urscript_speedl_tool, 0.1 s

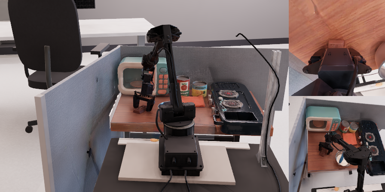R -6 551 1324, -15 97 -20, 83 2 -56, 50. Camera 566, 0 36 93, 100 0 0

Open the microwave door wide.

speedl(in_tool([-0.001, -0.002, -0.020, 0.02, 0.03, -0.01]), a=5)
rq_move(1)
